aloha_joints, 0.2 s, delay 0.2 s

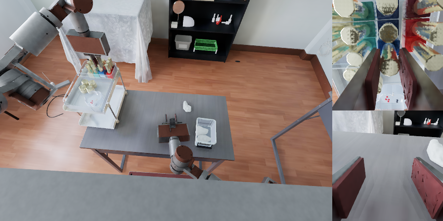R joints 112 -98 -145 -69 -55 49 76, 493 1 42, 94 12 -31, 13 -99 0, 45. L joints -149 -79 133 -67 -43 108 -29, 643 362 261, 0 0 -100, -11 -99 0, 17. Torso joints 84. Base. Head 3 58. Camera 61 2 790, 53 3 -85, 6 -100 0
[-2.594, -1.386, 2.325, -1.162, -0.756, 1.881, -0.500, 0.20, 1.949, -1.717, -2.538, -1.205, -0.951, 0.852, 1.333, 0.54, 0.084, 0.000, 0.000, 0.000, 0.051, 1.012]

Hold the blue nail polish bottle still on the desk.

[-2.621, -1.399, 2.296, -1.163, -0.751, 1.928, -0.498, 0.00, 1.949, -1.717, -2.538, -1.205, -0.951, 0.852, 1.333, 0.53, 0.084, 0.000, 0.000, 0.000, 0.051, 1.011]
